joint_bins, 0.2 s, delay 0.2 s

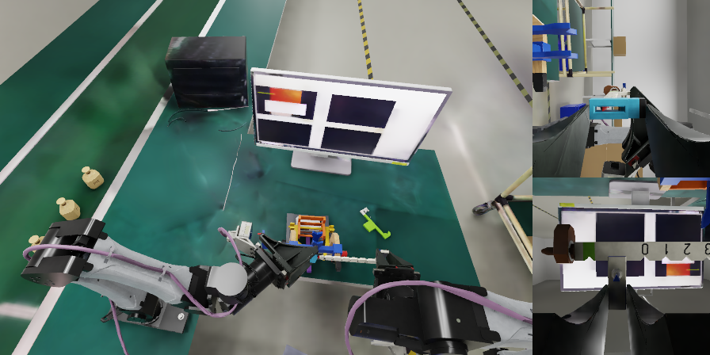R joints 92 94 93 -84 46 -95, 138 -114 284, 72 7 -69, -10 100 0, 16. L joints -86 76 32 42 -47 -90, 125 36 260, 77 -63 -1, 0 -2 100, 51. Camera -141 80 869, 60 11 -79, 18 -98 0

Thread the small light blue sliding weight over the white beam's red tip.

128 128 128 128 128 128 0 128 129 129 128 128 128 25
